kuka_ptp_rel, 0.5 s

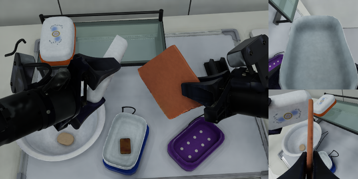R joints 19 67 -47 65 40 -58, 274 -95 283, 47 75 -46, 67 -65 -36, 6. L joints -32 69 -48 -63 17 -16, 284 51 295, 58 -70 -41, 19 -37 91, 77. Camera 2 7 729, 52 -2 -85, -5 -100 -1

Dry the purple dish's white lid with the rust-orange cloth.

R: PTP_REL {A1 2.72, A2 1.51, A3 -1.05, A4 1.51, A5 -3.08, A6 -0.59}
R: GRIP(0.0)
L: PTP_REL {A1 -0.22, A2 -0.32, A3 0.08, A4 -0.23, A5 -0.47, A6 -2.74}
L: GRIP(65.7)
